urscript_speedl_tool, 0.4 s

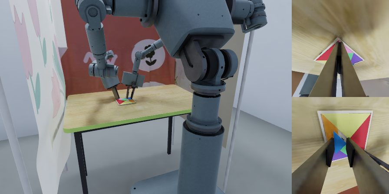R -122 418 1224, -24 97 -10, -92 -26 -30, 26. L -213 426 1238, 32 94 -13, 39 -1 92, 0. Camera 448, 0 32 95, 100 0 0

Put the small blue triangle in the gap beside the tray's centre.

speedl(in_tool([0.005, 0.007, 0.013, -0.02, 0.01, -0.14]), a=5) # right
rq_move(190) # right
speedl(in_tool([0.000, 0.000, 0.000, 0.00, 0.00, 0.00]), a=5) # left
rq_move(255) # left
